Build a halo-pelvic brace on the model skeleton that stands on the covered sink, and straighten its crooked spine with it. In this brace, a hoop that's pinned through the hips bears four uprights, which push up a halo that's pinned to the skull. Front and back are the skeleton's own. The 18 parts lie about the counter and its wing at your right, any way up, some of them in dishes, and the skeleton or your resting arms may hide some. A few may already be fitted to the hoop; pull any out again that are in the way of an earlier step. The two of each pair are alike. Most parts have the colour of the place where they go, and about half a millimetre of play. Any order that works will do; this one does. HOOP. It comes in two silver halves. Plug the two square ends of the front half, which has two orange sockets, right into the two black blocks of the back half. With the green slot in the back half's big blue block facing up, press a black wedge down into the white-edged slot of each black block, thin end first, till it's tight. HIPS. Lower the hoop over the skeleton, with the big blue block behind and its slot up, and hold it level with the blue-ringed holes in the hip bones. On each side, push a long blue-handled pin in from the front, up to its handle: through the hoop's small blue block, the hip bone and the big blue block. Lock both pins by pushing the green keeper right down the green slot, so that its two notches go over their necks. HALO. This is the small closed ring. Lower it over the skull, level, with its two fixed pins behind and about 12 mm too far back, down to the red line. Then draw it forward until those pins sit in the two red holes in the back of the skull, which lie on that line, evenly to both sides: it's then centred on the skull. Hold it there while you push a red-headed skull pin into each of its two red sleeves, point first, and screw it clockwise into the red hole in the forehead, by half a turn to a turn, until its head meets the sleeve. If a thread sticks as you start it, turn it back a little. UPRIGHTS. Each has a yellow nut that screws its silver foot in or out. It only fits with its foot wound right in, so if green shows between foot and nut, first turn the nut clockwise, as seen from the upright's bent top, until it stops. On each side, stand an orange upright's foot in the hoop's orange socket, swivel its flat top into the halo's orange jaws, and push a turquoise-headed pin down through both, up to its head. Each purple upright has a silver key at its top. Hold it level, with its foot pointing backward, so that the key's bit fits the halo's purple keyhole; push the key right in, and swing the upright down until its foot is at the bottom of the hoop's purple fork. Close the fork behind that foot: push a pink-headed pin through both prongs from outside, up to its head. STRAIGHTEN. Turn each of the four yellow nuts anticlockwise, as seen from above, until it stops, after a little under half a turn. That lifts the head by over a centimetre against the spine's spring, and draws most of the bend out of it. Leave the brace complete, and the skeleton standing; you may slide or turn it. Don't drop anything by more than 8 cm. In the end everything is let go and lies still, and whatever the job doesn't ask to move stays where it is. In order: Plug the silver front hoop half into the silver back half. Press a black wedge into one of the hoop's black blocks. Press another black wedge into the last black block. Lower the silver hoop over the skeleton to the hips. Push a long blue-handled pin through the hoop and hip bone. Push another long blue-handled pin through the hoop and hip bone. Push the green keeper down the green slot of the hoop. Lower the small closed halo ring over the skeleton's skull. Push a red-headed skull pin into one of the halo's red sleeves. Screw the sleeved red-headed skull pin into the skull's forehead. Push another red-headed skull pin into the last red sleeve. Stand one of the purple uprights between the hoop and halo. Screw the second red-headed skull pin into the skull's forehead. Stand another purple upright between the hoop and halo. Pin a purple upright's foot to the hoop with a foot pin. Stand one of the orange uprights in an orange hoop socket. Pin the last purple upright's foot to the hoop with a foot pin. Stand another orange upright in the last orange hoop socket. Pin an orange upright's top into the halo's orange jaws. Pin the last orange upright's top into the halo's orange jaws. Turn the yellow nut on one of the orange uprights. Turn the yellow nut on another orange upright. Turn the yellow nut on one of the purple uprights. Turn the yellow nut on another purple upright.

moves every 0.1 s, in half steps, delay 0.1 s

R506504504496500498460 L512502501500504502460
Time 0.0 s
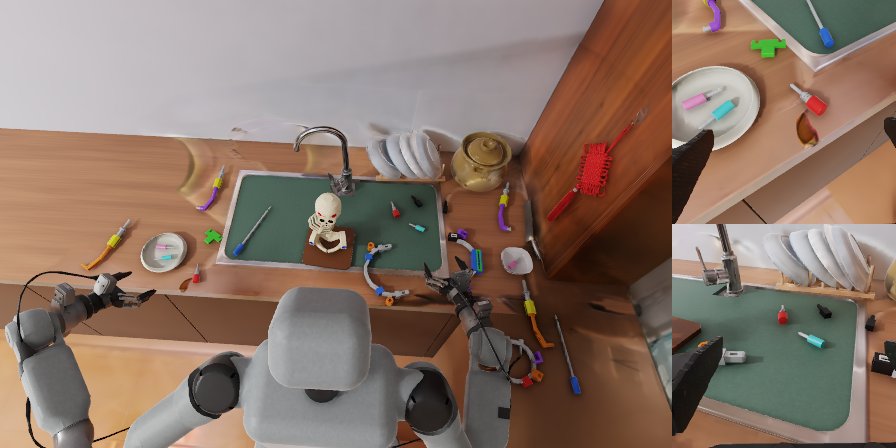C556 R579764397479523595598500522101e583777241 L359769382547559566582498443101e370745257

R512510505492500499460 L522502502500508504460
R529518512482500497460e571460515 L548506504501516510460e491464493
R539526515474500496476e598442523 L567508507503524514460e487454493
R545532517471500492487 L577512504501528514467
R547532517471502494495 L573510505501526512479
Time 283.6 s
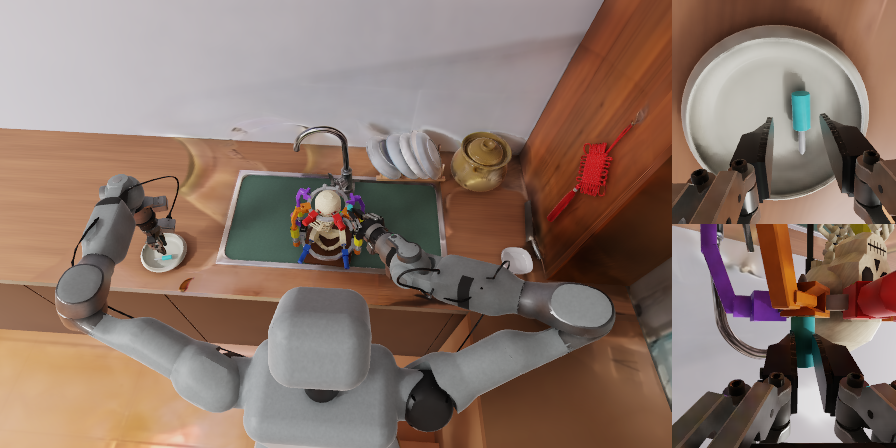C556 R511737424453534582413499451015e619679320 L355793421498600497519497402030e363700336

R500498500500500500510 L497546488502502500500
R500490502 L497544488502502498500
R500490502 L497532490e498498494
R500490502 L497522490500500500500e500492498
R500492502 L498508496500500502477
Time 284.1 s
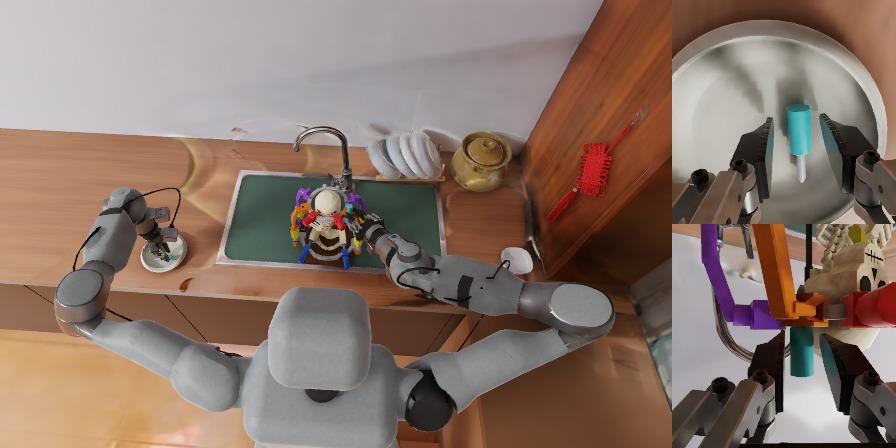C556 R511738424453535581413499451026e619679320 L354802420499600499518500402030e362702334

R500492502 L502502498500500500477
R500496500 L502500498500500500485
L500500498500500500494
L500502498500500500494
L498502496500500500494
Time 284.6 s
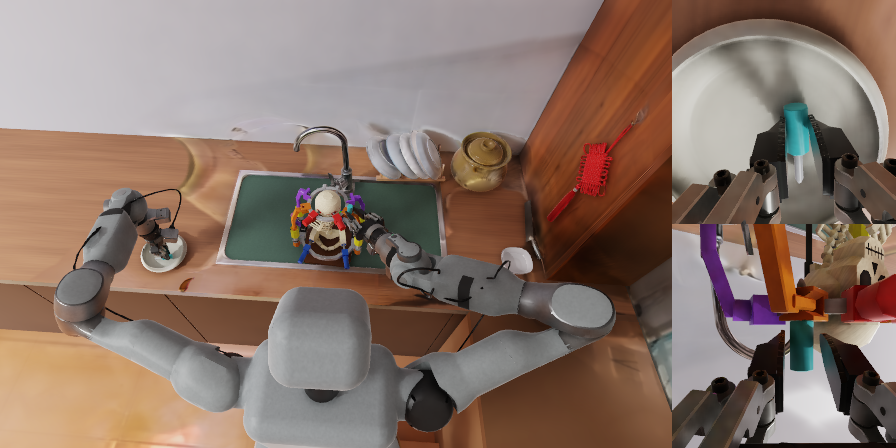C556 R511737424453534581413499451026e619679319 L354802420499600500518500402014e362701334

L498502496
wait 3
R504498496 L500488500
R505494492 L500476498
R511492483 L508452501502500498490
R512492475498502500500 L516436501502500494490
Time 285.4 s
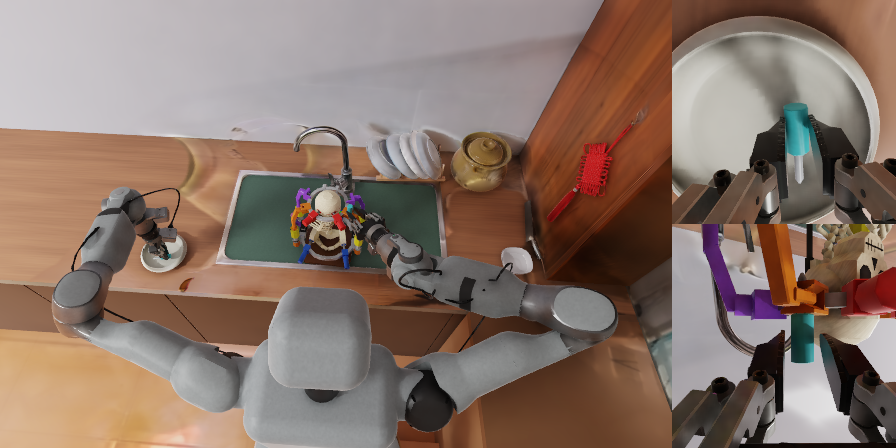C556 R512736423453534582413499451026e620680317 L354799419499600499517500402014e361701332

R512490473496504500517 L537428509505500488490
R512490473496504498517 L553430512507500481490
R510488479494510498512 L583432514508502471490
R507490481492514497500 L606432518509502463490
R501494482492514495500 L614432518511504461490
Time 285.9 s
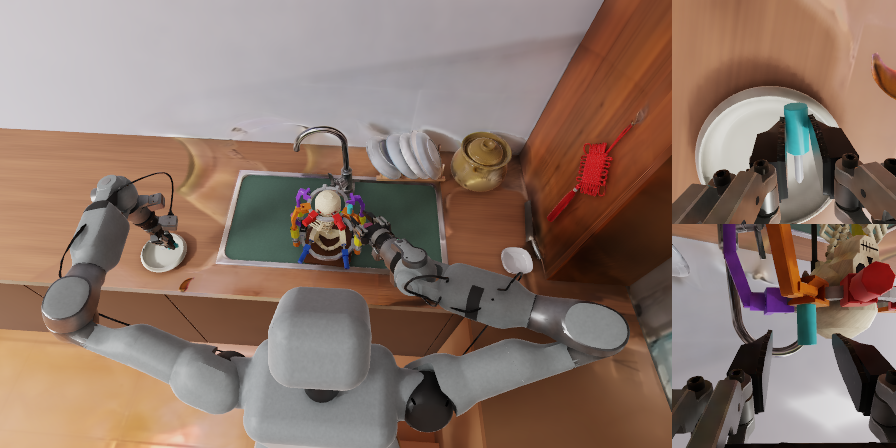C556 R516733417459538583410497457042e621680312 L368783420517599503517501401014e360699329

R503500484490516497500 L615434516511504461490
R503514484490518497500 L617434511509504459490
R503524484490516497500 L617434509509506459490
R501540482490516495500 L617438507507508459490
R503546484490516497500 L617440505507508459490
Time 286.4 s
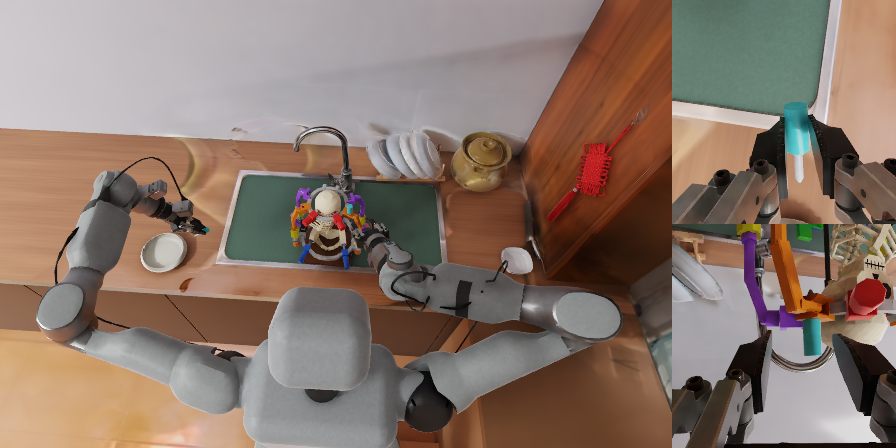C556 R518736414475546585404497473043e615671317 L399765424552585510514503401014e359701327

R501556482488516497500 L617440505505508460490
R505558484488518497500 L619440503505508460490
R503562486488514497500 L619444503503508460490
R501566488490510497500 L620442501501510460490
R503568490492510497500 L618444501501510460490e508522531
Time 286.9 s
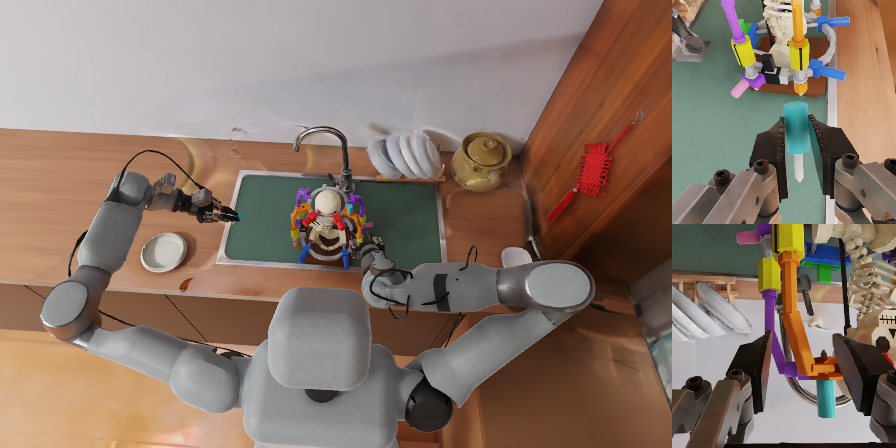C556 R519749410488554583401497488043e604665330 L429748426580559510509504400014e360703329

R503568492492510497500 L619442503501510460490e511528535
R502560500492508499500 L621440503499512458490
R503552510494506498500 L621442503497512458490
R503542514496504498500 L615448504497510462490
R503536510496504498500 L607452504495508464490
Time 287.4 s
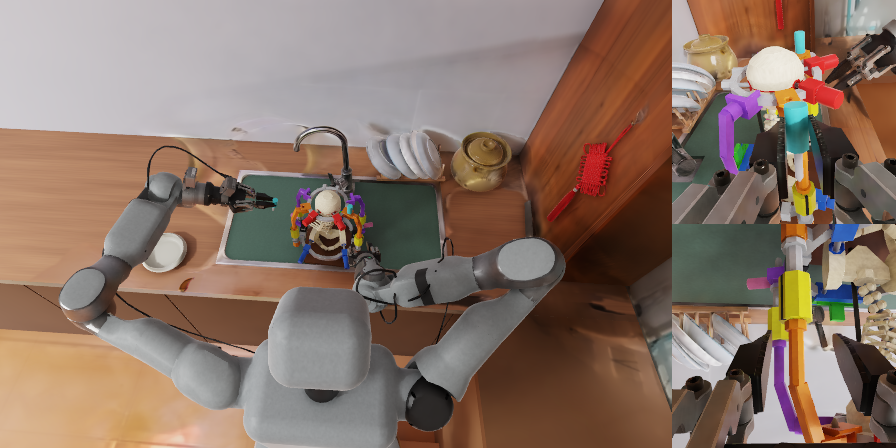C556 R520763411495558581400498495043e597666341 L459731427597524502502502400014e363707339

R502520506 L588460503496508470490e521536545
R500510502e505516510 L572472503496506476490e521540539
Re510516505 L544496505499504482490
R500504500 L524518500499502492490
L508524501
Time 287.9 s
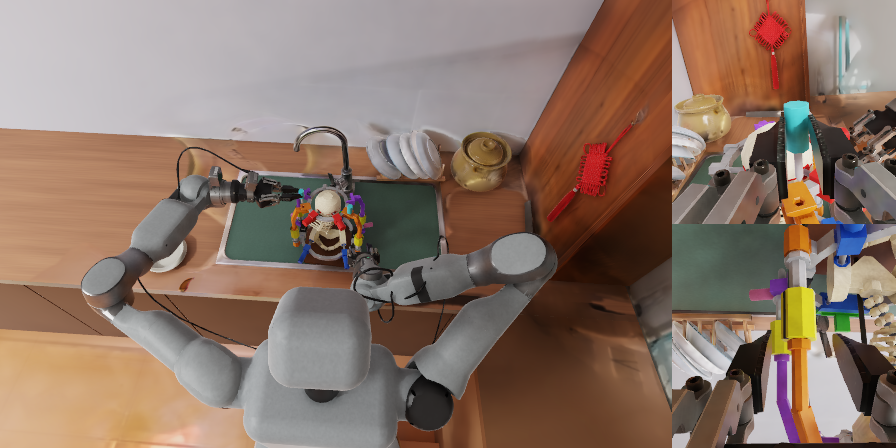C556 R520766412496559581400498497043e596669345 L477724428600503497497501400014e368713348

L506514502498500498490
L504508500
L502506500
hold
hold
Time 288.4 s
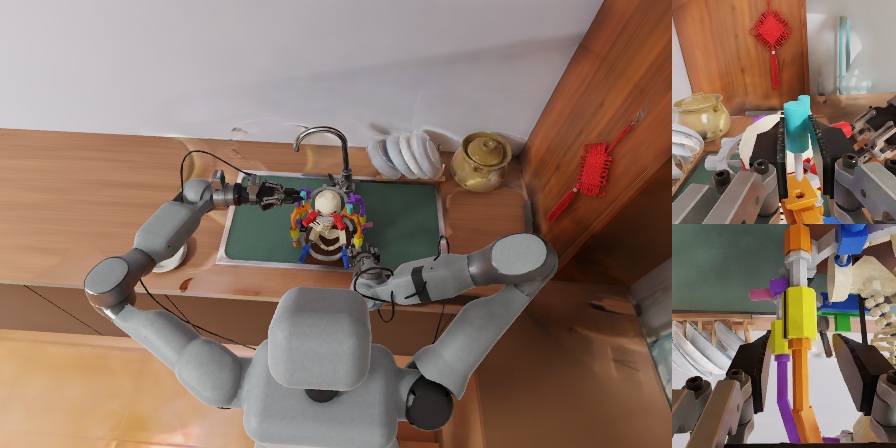C556 R520766412496559581400499497043e596669345 L478727428600502497497500400014e368714348

L498506500
L496510502500500502490
L498512502
L500510502
L502510500
L502512500
L502514498
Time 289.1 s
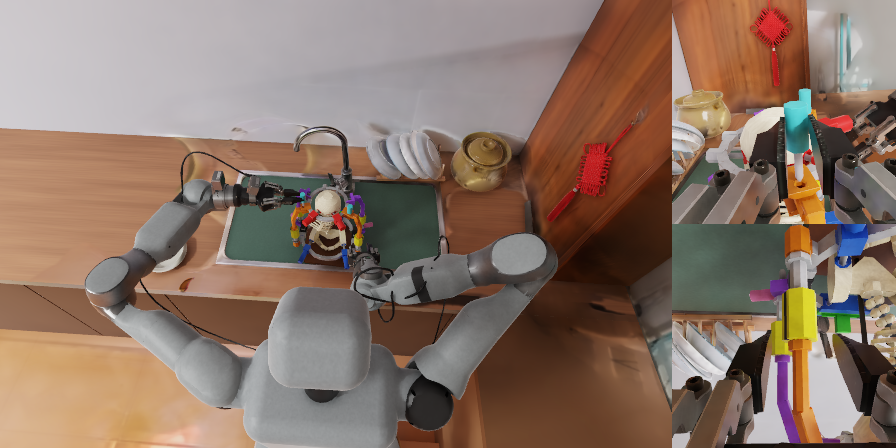C556 R520766412496559580400499497043e596669345 L477729429600503497497500400014e368714348

L500514498
L500512500
L500512500
L500514500
L502514500
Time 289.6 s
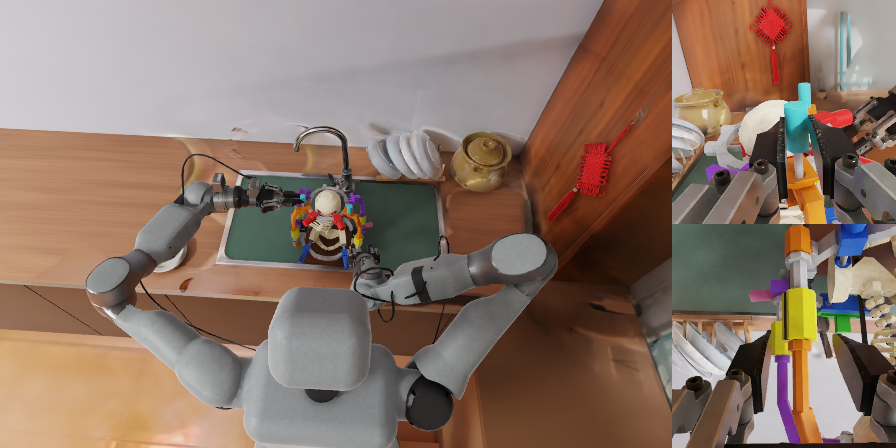C556 R520766412496559580400499497043e596669345 L477731429600503497497501400014e369715349

L502508500
L502504500
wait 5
L500506500
L500510500
L500512500
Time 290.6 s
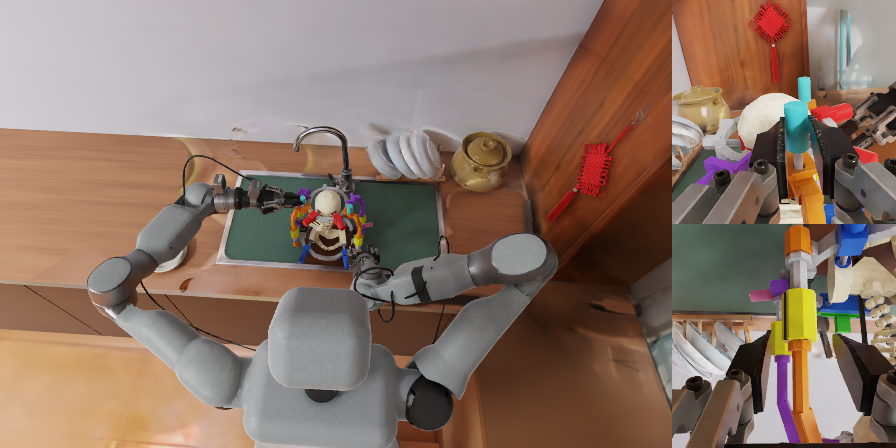C556 R520766412496559580400499497043e596669345 L477733429600503497497500400014e369715349

L500514500
L500514500
L500512500
L500512500
L500512500
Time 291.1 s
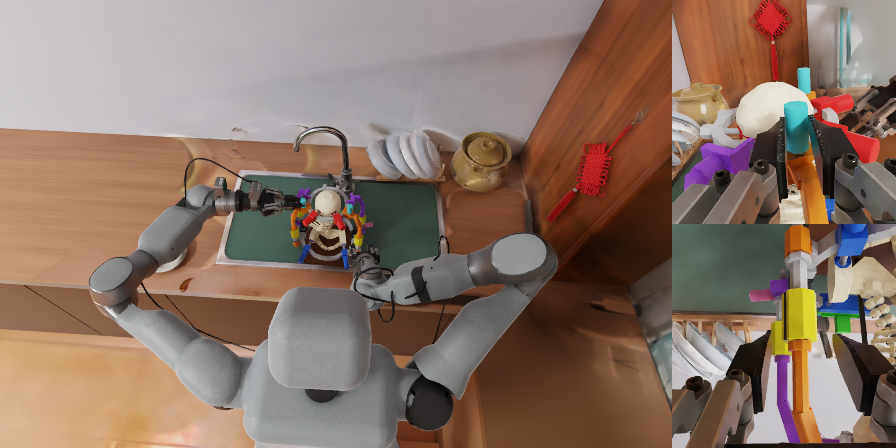C556 R520766412496559580400499497043e596669345 L477735429600503497497500400014e369716349

L500508500
L500508500
L500508500
L500508500
L500508500
L500508500
L500506500
L500506500
L500506500
L500506500
L500506500
L500506500
L500506500
L500504500
L500502500
L500502500498500502514
L500502500498500502513
L500500500500500500511
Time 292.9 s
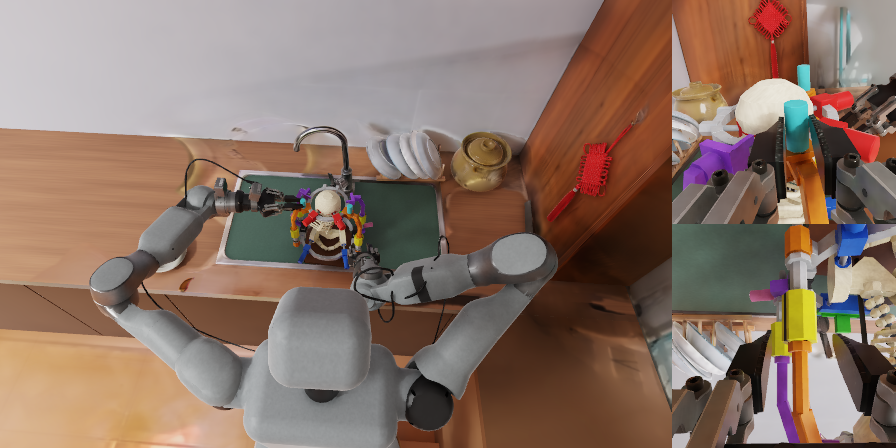C556 R520766412496559580400499497043e596669345 L477737429600503497497500400020e369716349

L500492502
L500492502
L500494500
L498494500
L486496501
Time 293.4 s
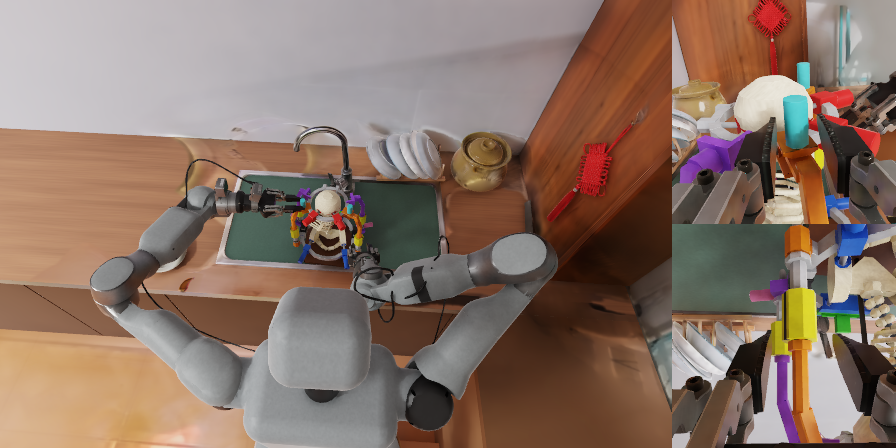C556 R520766412496559580400499497043e596669345 L477737429600503497497500400026e369716349

L474496502
L454506503500498504517
L442516502500500506517
L440542504501502512512
L446564504501502518500
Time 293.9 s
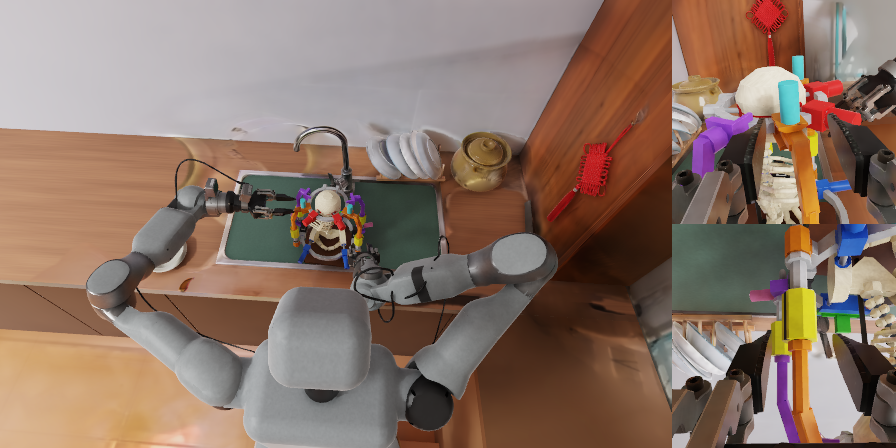C556 R520766412496559580400499497043e596669345 L469739428600506496496500400041e368717348

L452590502500504526500e502518502
L456608499500506530500e505522508
L472596500500504524500
L484582499500504522500
L498560496499504516500
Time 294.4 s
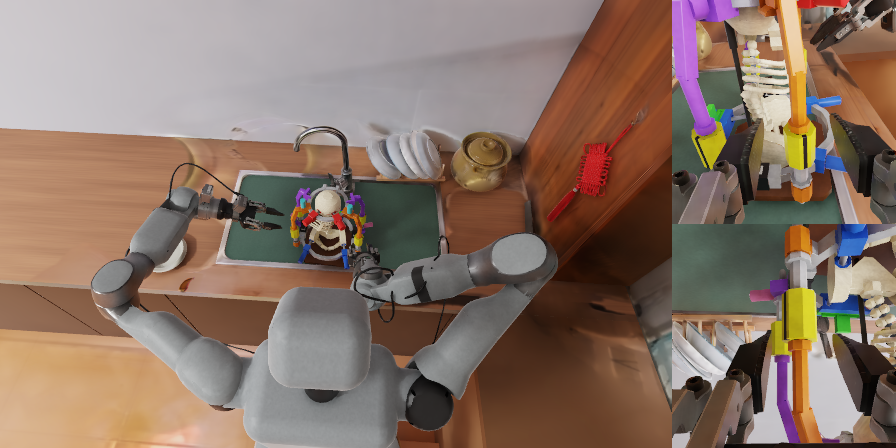C556 R520766412496559580400499497043e596669345 L458761428596528492492500400043e369719349

L506540498501502508500
L506524498
L504518496498500504500
L504510498
L502504498
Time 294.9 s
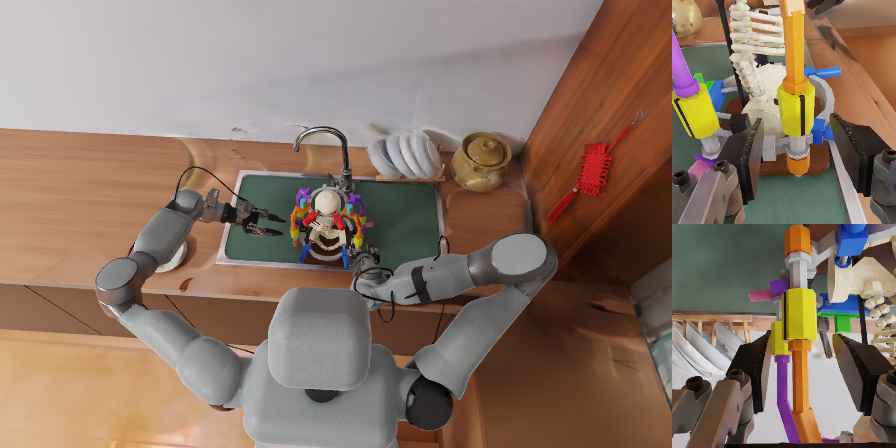C556 R520766412496559580400499497043e596669345 L459769428594534491491499400043e370720350

hold
hold
R498506506 L510502499
R499512514502502500500 L518506497
R500522528502504500500 L534510493
R503532536500508498500 L542514493
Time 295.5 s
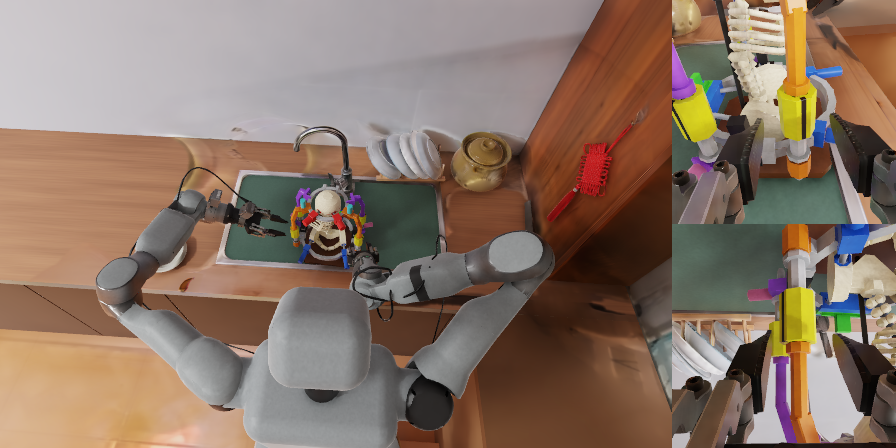C556 R520768414497559581400498497043e595670347 L461770428593534491491499400043e370720351

R503528534500506498500 L539514491500502500500
R500520526500504498500e494530527 L529514490
R501512516e503530518 L518510493
R499510508 L512508493
R500504504500502500472 L504506498500502500472
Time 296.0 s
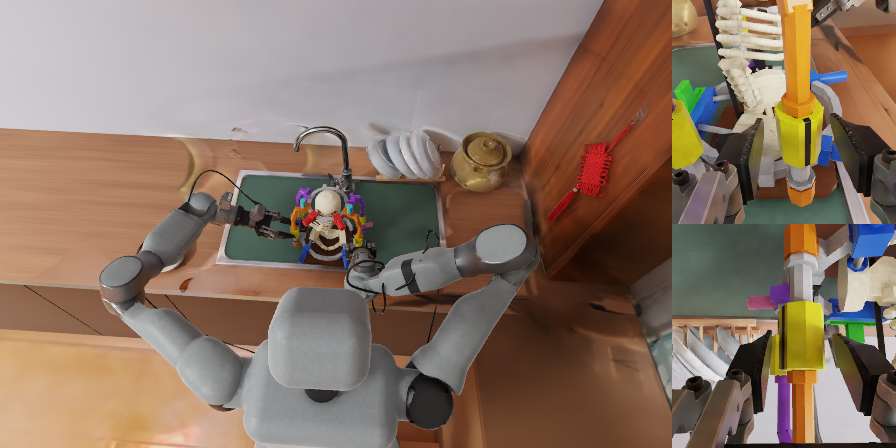C556 R520773420500559581400499501043e592675353 L469772427593534491491499400043e371720352

R500500502502502500472 L502506498500502500472
R500500500502500500480 L500504498500500500480
R500500500500500500487 L500504500500500500487
R500500500500500500487 L500504500500500500487
R500500500500500500487 L498504500500500500487
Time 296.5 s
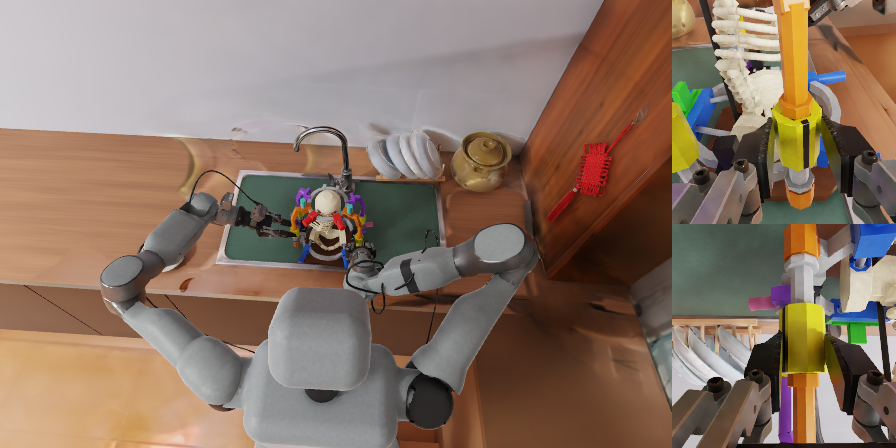C556 R520773420501558581400499502029e592676353 L469772426593534490490500401029e371720352

R500500500500492500490 L500502500498492500490
R498500500500486500490 L500502500498486500490
R498500498500470500490 L500504500500470500490
R498500498500458500490e581512428 L500504500500458502490
R498500496500452502490 L500504498500452502490
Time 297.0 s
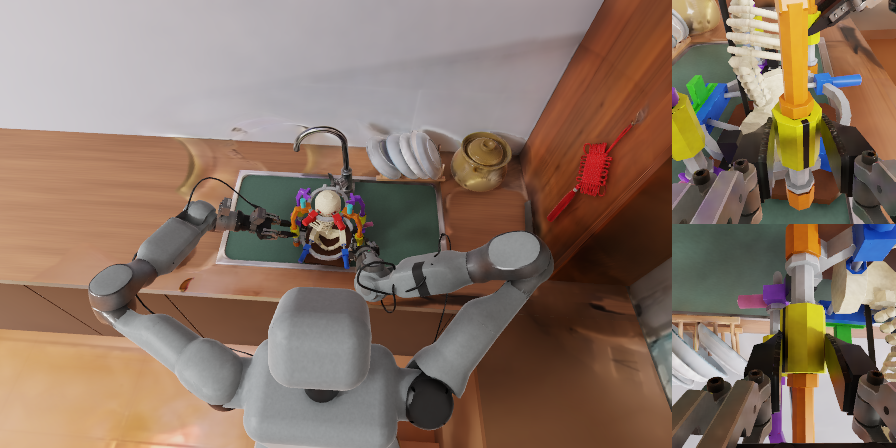C556 R520773421488558580401500486029e600677346 L469772427594534505506499400029e366720344

R496500494500450502490 L500504498500450502490
R498500494498450500490 L500504498500450502490
R498500494498452500490 L500504498498450502490e474506424
R498498496500454502490 L500504498498452500490e481508439
R498498496500454502490 L500504498498454500490
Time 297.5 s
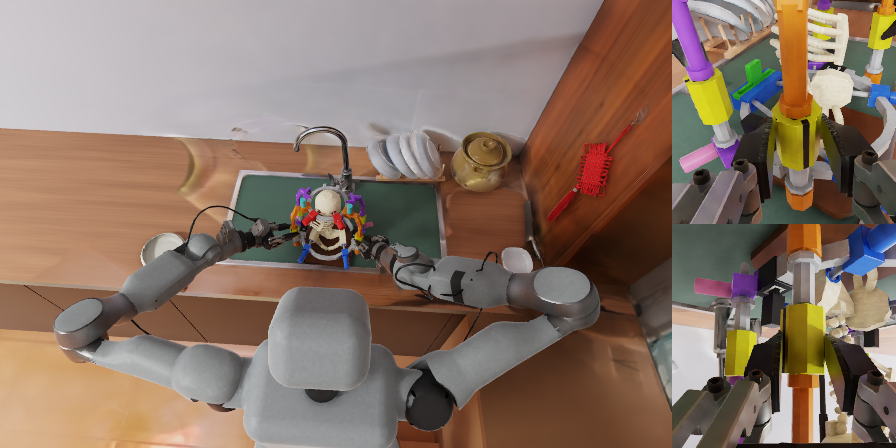C556 R519772421454558568417499444029e616681327 L469771428582534546549500413029e357719324

R498498496498456500490 L500504496498456500490
R498498496498458500490 L500504496498458502490
R498498496500460500490 L500506496498460502490
R498500496500460502490 L500504496498462500490
R498500498498462502490 L500504496498462500490
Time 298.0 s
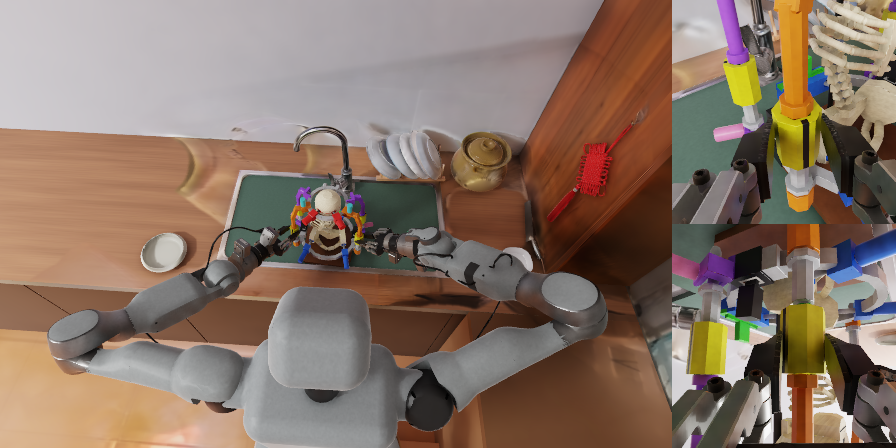C556 R518772420432558545445499416029e618682324 L468771428558534574579500438029e356720320

R500500498498464500490 L500506496498464500490
R498500498500464500490 L502504496498466500490
R498500498500464500490 L502504496498466500490e527542564
R498500500498464500490 L502504496498466500490e535552570
R498500500498464500490 L502506496498466500490
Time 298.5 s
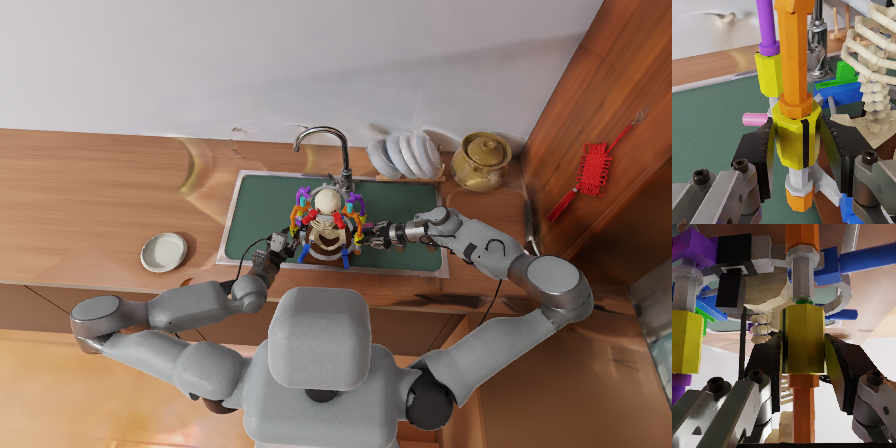C556 R518771419420557519476499403029e614682332 L468770429530534589595501468029e361725332

R500500500500472500490 L502504498498472500490
R500500500500478500490 L502506498498478498490
R498500500500486500490 L502506498500488498490
R498500500500492500490 L502506500500494500490
R498500500500496500514 L502506500498498500514
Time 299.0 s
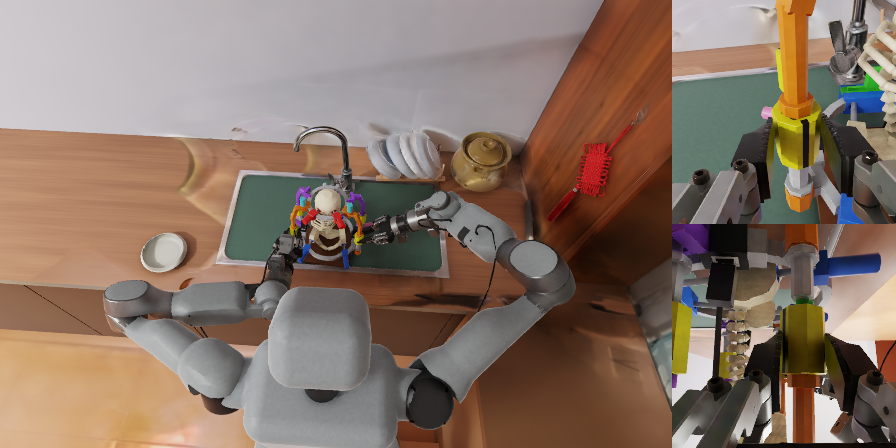C556 R518771419418557503495498400029e609683341 L467770428512534593599500487029e369734346

R498500500500498500512 L502506500498500500512
R498500500502500500509 L502502500498500500509
hold
hold
hold
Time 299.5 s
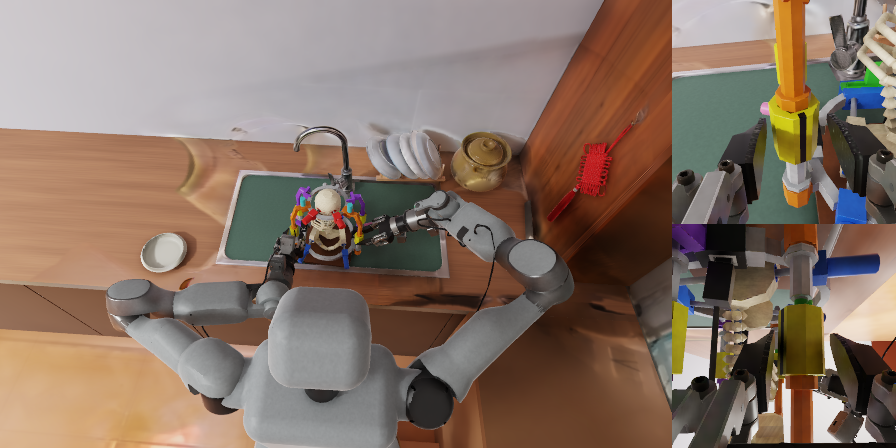C556 R518771418418557502497498400039e609683341 L468771428511535593599500488039e369734346

hold
R500500502500506500500 L500498502500506500500
R500500502500514500500 L500498502502514500500
R500500498498526500500 L494500500500524500500
R500500496498534500500 L496502498500532500500
R497500492498534500500 L494500498500532500500e455468411
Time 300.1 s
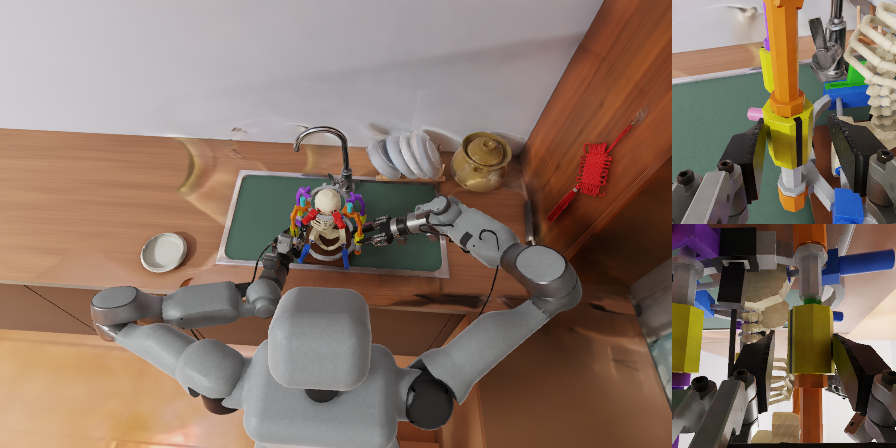C556 R518771420419558514482499402039e611682336 L469771428525535590596500474039e364730338

R495500492500534500500 L494500500500532502500e466474420
R495500492500534500500 L494500500500534500500
R495500492498536500500 L492500501500536500500
R495500492498536500500 L492500503500536500500
R493500490500536500500 L492500505500536500500
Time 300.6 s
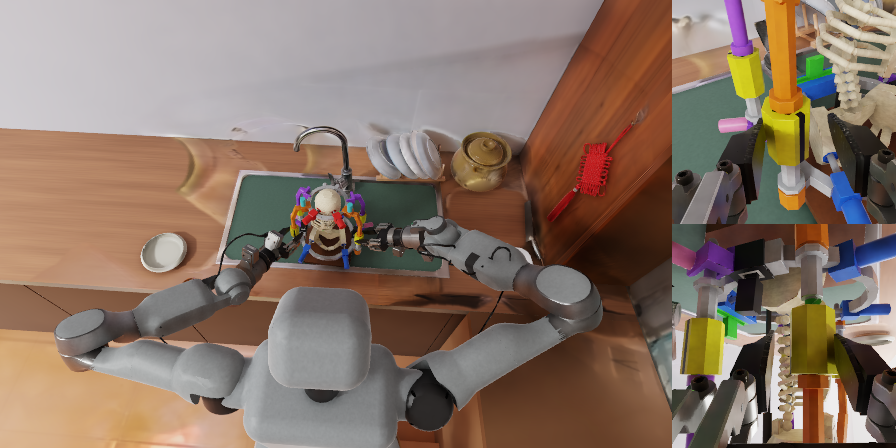C556 R519771421428558540451499413040e617681326 L469771427553535577582499443040e356722321

R495502488500538500500 L492500505502538500500
R495502488498540500500 L492498505502538502500
R495500490498542500500 L492498507500540502500
R493500490500542498500 L495498508500544500500
R493500492500544498500 L495498508502546500500
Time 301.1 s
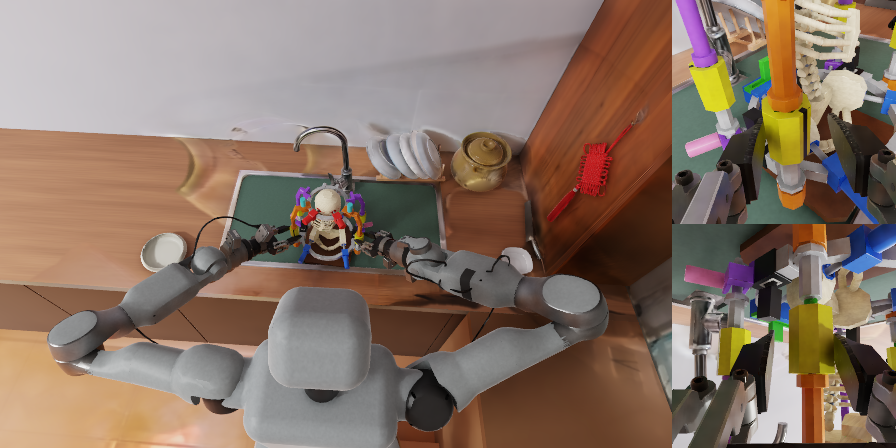C556 R520771421449558564421499438040e618681324 L469771426578535551555499417040e356721320

R493502490498544498500 L495498508502546500500
R491502491500546498500 L495496508502546500500e527534568
R491502493500548500500 L497496508502548500500e536540580
R491504491498544500500 L497498510500544498500
R491506491498540498500 L495502512500540498500
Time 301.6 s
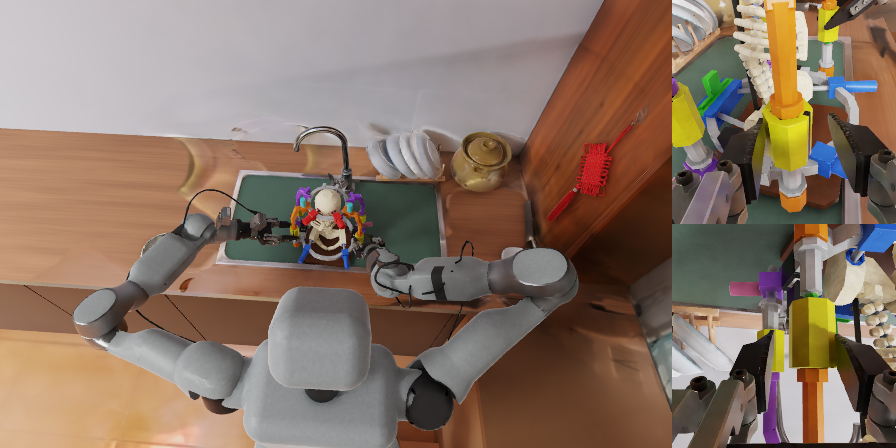C556 R521771421482558580402499479040e606677340 L470771425593535512513499401040e362727335

R494504494500530498500 L495502510500530500500
R494502496500520500500 L495500512500520500500
R500502498498512500500 L495500508500512500500
R498502498498506498500 L497502508500506500500
R502502500500504498475 L496502502500504502475
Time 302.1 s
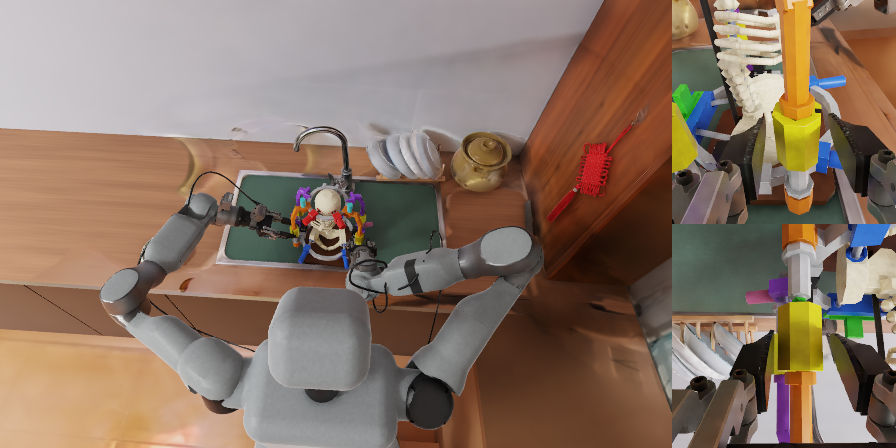C556 R520771421500558581400499500040e594676352 L469771426594534491491499400040e370730349

R500502498500502500475 L498500502500502502475
R504502498500500500483 L500500500500500500483
R500502498498500500488 L500500500502500500488
R500502498500500498488 L500500500500500500488
R500502498500500498488 L500500500500500500488
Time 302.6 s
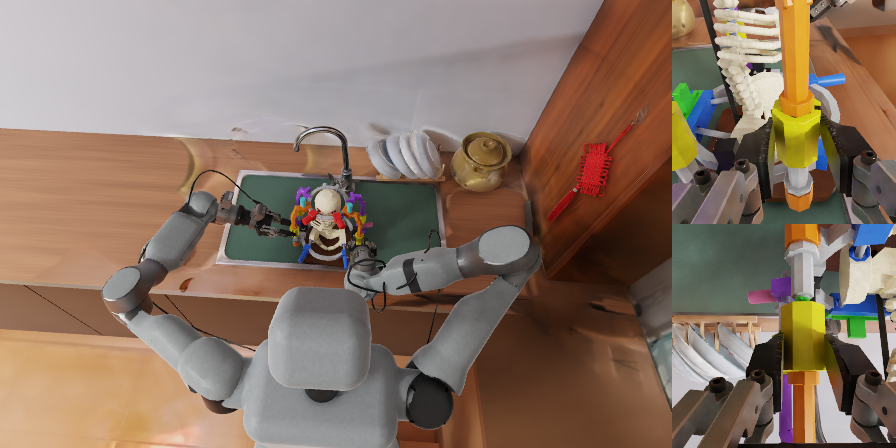C556 R520771421501558581400499502028e593676352 L469771426593534490490499401028e371730350

hold
hold
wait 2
R500500498500492500490 L500500500500492500490
R500500498500486500490 L500500502500486500490
R498500498500470502490 L500498500500470500490
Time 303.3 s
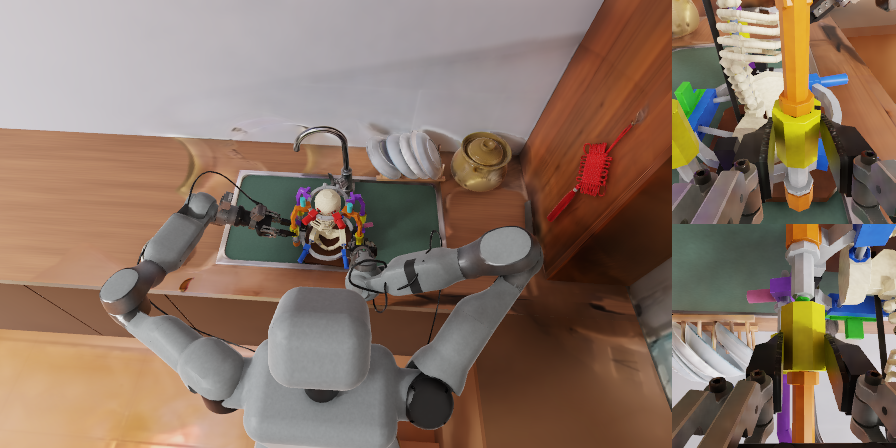C556 R520771421498558581400500498027e596676350 L469771426594535493493500400028e369730347

R498498498500458502490 L500498502500458500490
R498498496498452502490 L500498500500452500490
R498498496498450500490 L500498500500450500490
R498496496500452502490 L500498498500450500490
R498496496500452502490 L500498498500450500490
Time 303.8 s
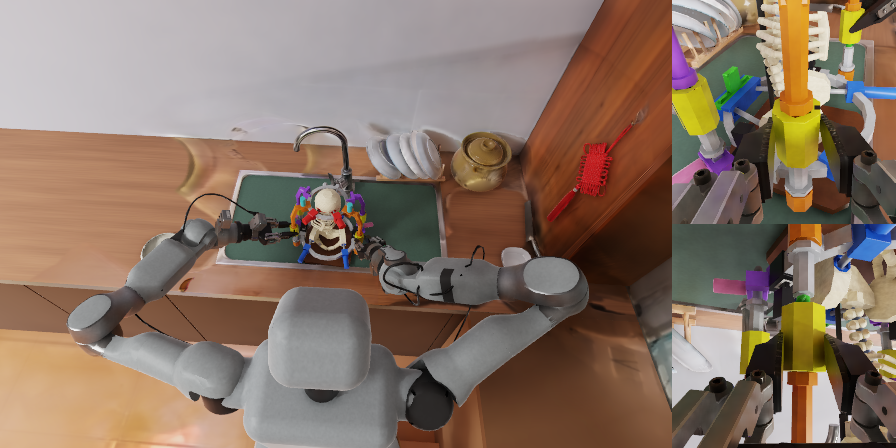C556 R519771421467558574409500459027e613679332 L469770427589534530532499405028e359726329

R498496496500454502490 L500498498500452502490
R498496498500456502490 L502498496500454502490
R498496498498456502490 L502498496500458500490
R498496498498458502490 L502498496500460500490
R498496498500460502490 L502498496500460500490
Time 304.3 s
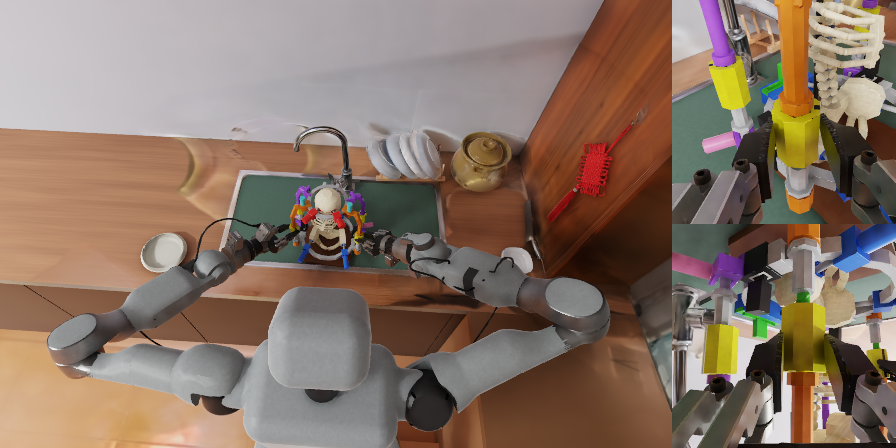C556 R519770420439558554433499425027e620683322 L468770428568535565569500428028e355722317

R498496498500462502490 L502498496500462500490e505524510
R500498500500462502490 L502500496500464500490e508534521
R500498500500462502490 L502500496500464500490
R500500500500464500490 L502500496500466500490
R500500500500466500490 L504500496498466500490
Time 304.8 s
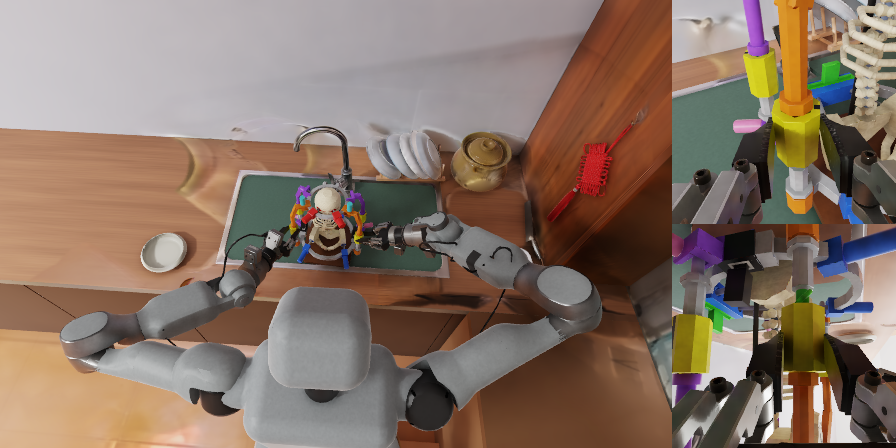C556 R518769419424558529463498407027e617683327 L468769429541534584590500456028e358729323

R498500500500466500490 L502502498498466500490
R498502500500464502490 L504502498500468500490
R498502500500470502490 L504502498500474500490
R498502500500478500490 L504502498500480500490e541558541
R498502500502486500490 L504502500500488500490e528544522
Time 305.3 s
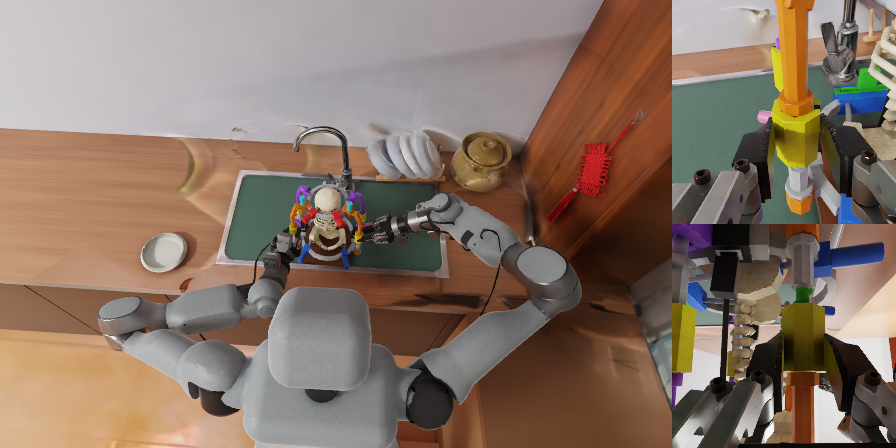C556 R518769419418557506491498400027e611683338 L467769428515535592599500484028e366741338

R498502498502490500490 L504502500500492498490
R498502498500494500514 L502502502500498500514
R498502498500498500514 L504502502500500500513
R498500498502500500511 L502502500498500500510
hold
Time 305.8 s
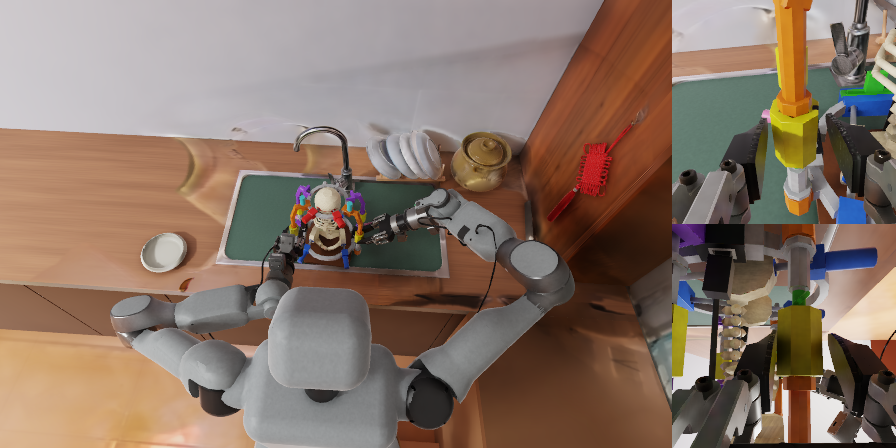C556 R518770418418557501497498400038e609683341 L467769428511535593599500488038e370747341

R502496504
R502498504
hold
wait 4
R510492499 L500500500502506500500
R520486499 L500500500502510500500
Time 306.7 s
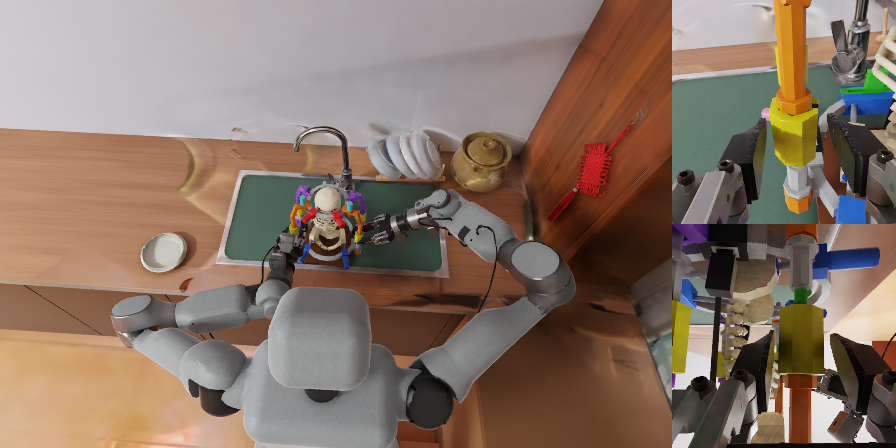C556 R518769419418557502496499400040e610683340 L468769428512535593599500487039e369746340

R532476504500504500500 L494504500500516502500
R543470507498508498500 L498504498500524502500
R537472515498520494500 L492502499500528502500
R526476522498532494500 L492500501500528500500
R512480521497540492500 L492498503500530500500
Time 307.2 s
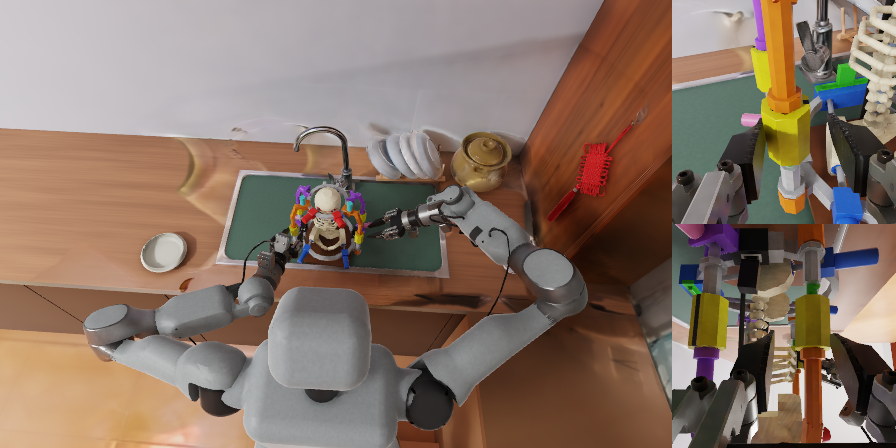C556 R527764422420559511485498401040e613681333 L469769428531535589594500467040e361736329

R506486522495544490500 L492498505502534500500
R498486522495546490500 L492498503502536502500
R498488522495548488500 L492498503500536502500
R494494521495544488500 L492498505500534500500
R490498521495538490500 L492498507502532500500
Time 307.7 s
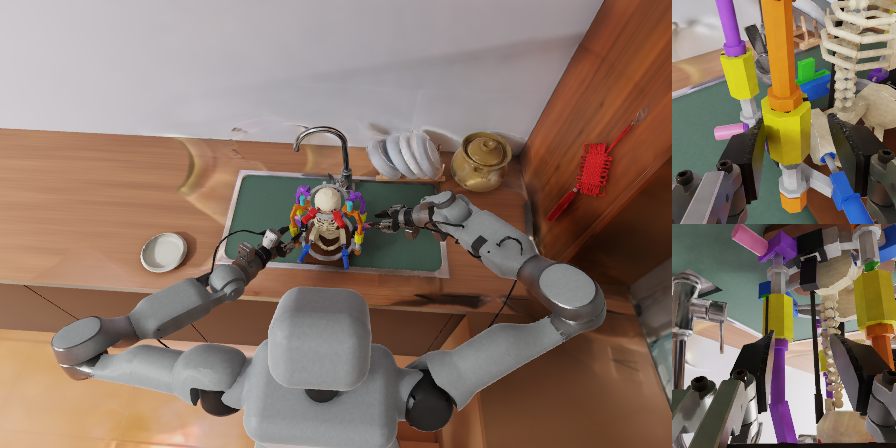C556 R530760431438567541444498417040e615675325 L469770427558535574579500438040e356725317

R485508517496526494500 L492498507502524502500
R483512515498514496500 L492498507500516502500
R489514509498508498500 L494498504500510500500
R492512503 L494498506
R494506498 L496500502502502500475
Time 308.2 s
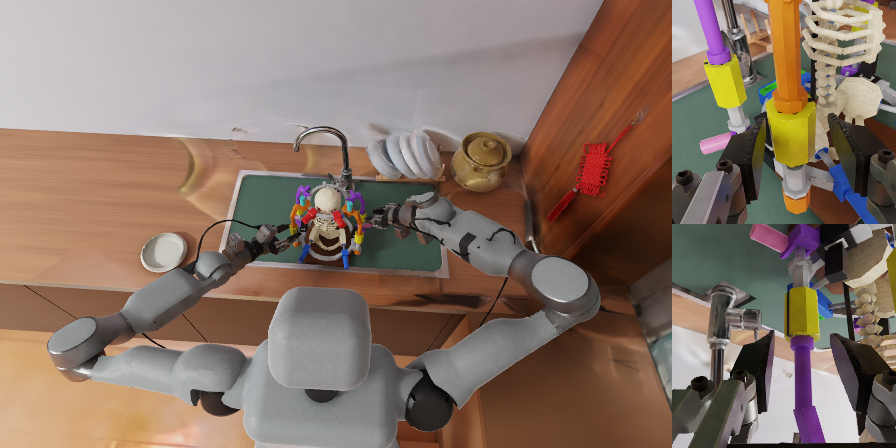C556 R528762435449570550429500429040e611672327 L469770427570535562567500425040e355724315

R496504498 L500498500502502500475
L498500500500500500482
L500500498500500500487
L500500498500500500487
L500500500500500500487
L500500500500494500490
L500500500500488500490
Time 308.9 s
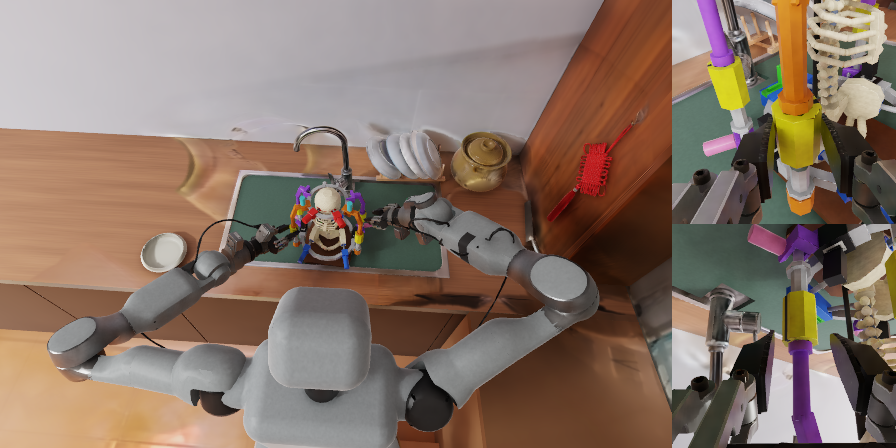C556 R527762435449570550429499429040e611672328 L468769428570534563567501426029e355724316

L500500498500478500490
L500500498500468500490
L500502498500466500490e505528510
L502502498500468500490e509538517
L502502498500474498490
